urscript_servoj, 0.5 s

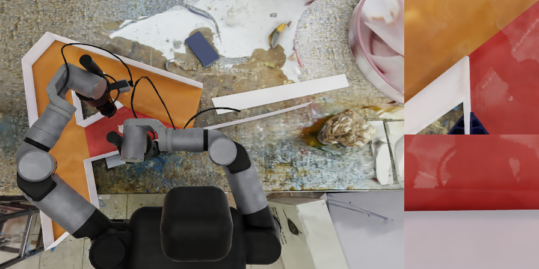R joints -114 -7 74 -70 -102 88 -17, 266 145 12, -1 0 -100, 28 -96 0, 103. L joints 73 148 85 -74 113 83 126, 448 295 57, 1 -6 -100, -87 -48 2, 3. Camera 155 -15 1068, 18 -4 -98, -1 -100 4
servoj([-1.9917, -0.1295, 1.2937, -1.2288, -1.7885, 1.5302, -0.3034]) # right
rq_move(2) # right
servoj([1.2733, 2.5899, 1.4778, -1.2894, 1.9805, 1.4471, 2.1967]) # left
rq_move(248) # left

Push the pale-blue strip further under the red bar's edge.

servoj([-2.0080, -0.1072, 1.3116, -1.1387, -1.8017, 1.5266, -0.3655]) # right
rq_move(0) # right
rq_move(255) # left
